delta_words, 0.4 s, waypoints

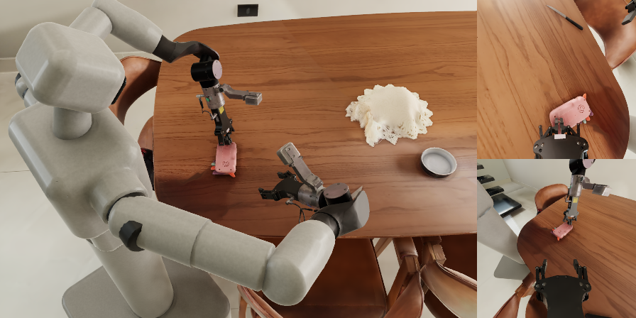R 92 1006 652, -56 57 60, 73 -1 68, 69. L -38 1120 897, 25 90 -35, -38 -24 -89, 5. Camera 1162, 0 81 59, 100 0 0

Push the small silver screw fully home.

R right 0 open 1 L left 3 up 6 tipaway 9 cw 1 tipleft 5 close 2
